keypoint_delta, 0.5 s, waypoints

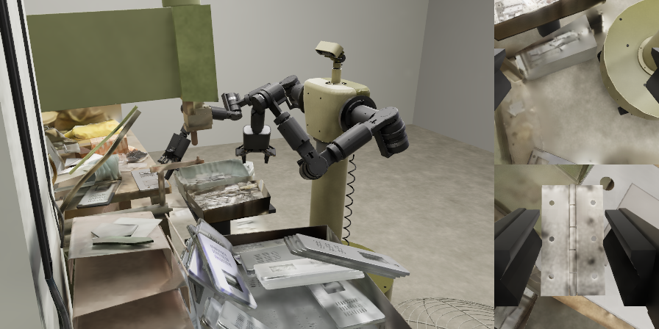R -390 743 1890, -43 81 -39, -80 -15 58, 37. L 31 566 1590, -2 80 60, 100 1 2, 72. Camera 802, 0 34 94, 100 0 0

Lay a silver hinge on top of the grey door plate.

R441504508459499534512514551 L500500500495500500504500500
